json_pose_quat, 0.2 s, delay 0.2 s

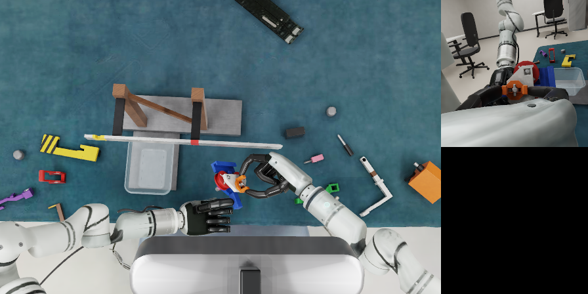R 320 -42 182, -31 94 -12, 93 28 -22, 33, tips 1 102 113, -9 128 138, -14 82 80, -29 82 69, -48 84 66. L 280 -20 164, 37 -73 57, 7 -60 -80, 17, tips -5 99 107, 14 114 135, 14 82 75, 29 81 63, 47 85 58. Camera 218 13 1135, 19 0 -98, 0 -100 0
{"right": {"position": [0.320, -0.042, 0.182], "rotation": [0.578, -0.504, -0.553, -0.326], "gripper": 0.033, "thumb": [0.001, 0.102, 0.113], "index": [-0.009, 0.128, 0.138], "middle": [-0.014, 0.082, 0.080], "ring": [-0.029, 0.082, 0.069], "little": [-0.048, 0.084, 0.066]}, "left": {"position": [0.280, -0.020, 0.164], "rotation": [0.115, -0.155, 0.434, -0.880], "gripper": 0.017, "thumb": [-0.005, 0.099, 0.107], "index": [0.014, 0.114, 0.135], "middle": [0.014, 0.082, 0.075], "ring": [0.029, 0.081, 0.063], "little": [0.047, 0.085, 0.058]}}

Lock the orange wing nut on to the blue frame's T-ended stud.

{"right": {"position": [0.322, -0.042, 0.181], "rotation": [0.580, -0.477, -0.568, -0.335], "gripper": 0.017}, "left": {"position": [0.281, -0.020, 0.163], "gripper": 0.000, "thumb": [-0.005, 0.099, 0.108]}}
